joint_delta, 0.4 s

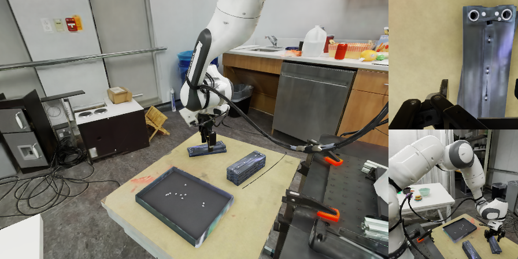R joints 2 56 -13 -103 28 155 95, 591 -137 -84, -1 1 -100, 81 -59 -1, 78. Camera 180 489 398, 54 -70 -47, -81 -59 -4

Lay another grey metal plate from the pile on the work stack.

R499507500510500504499447
